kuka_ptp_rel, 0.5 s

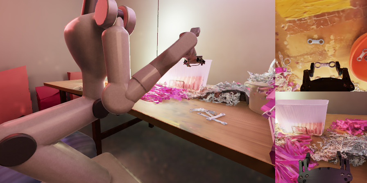R joints -4 10 33 -127 -3 50 52, 461 -310 244, 92 28 -27, 30 -95 2, 70. L joints -96 62 107 -102 21 -59 -65, 375 293 93, 0 -1 -100, 16 99 -1, 58. Camera -311 -681 244, 66 72 -20, 74 -67 0

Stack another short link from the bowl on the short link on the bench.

L: PTP_REL {A1 3.79, A2 -3.72, A3 2.11, A4 -0.18, A5 9.83, A6 2.68, A7 8.00}
L: GRIP(52.3)
